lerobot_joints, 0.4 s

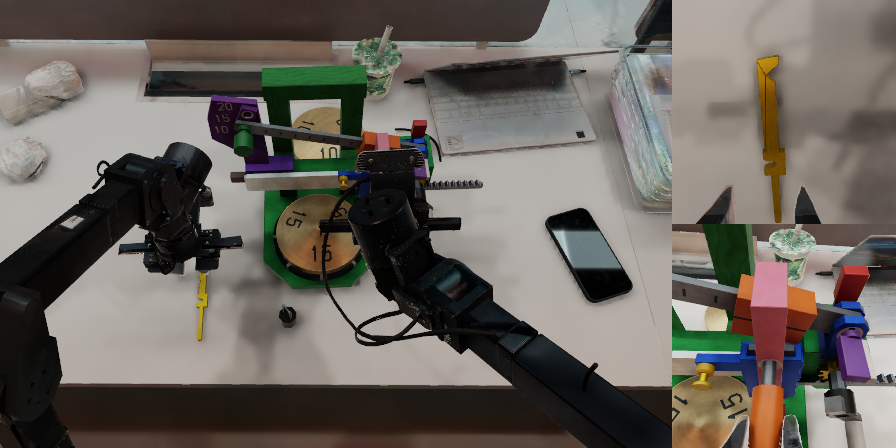R joints 44 98 77 -14 32 19, 411 -32 225, 86 12 -50, 14 -99 1, 15. L joints -10 107 80 -60 -1 -19, 342 241 74, 0 0 -100, 16 -99 0, 26. Camera 17 -5 862, 48 4 -88, 11 -99 1
{"right_j1.pos": 44.1, "right_j2.pos": 97.9, "right_j3.pos": 77.3, "right_j4.pos": -14.0, "right_j5.pos": 31.9, "right_j6.pos": 19.3, "right_grip.pos": 18, "left_j1.pos": -9.5, "left_j2.pos": 107.0, "left_j3.pos": 79.7, "left_j4.pos": -60.3, "left_j5.pos": -0.9, "left_j6.pos": -19.2, "left_grip.pos": 30}

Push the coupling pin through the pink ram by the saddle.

{"right_j1.pos": 43.7, "right_j2.pos": 98.7, "right_j3.pos": 78.4, "right_j4.pos": -14.6, "right_j5.pos": 31.4, "right_j6.pos": 19.2, "right_grip.pos": 0, "left_j1.pos": -9.5, "left_j2.pos": 107.0, "left_j3.pos": 79.7, "left_j4.pos": -60.3, "left_j5.pos": -0.9, "left_j6.pos": -19.2, "left_grip.pos": 30}
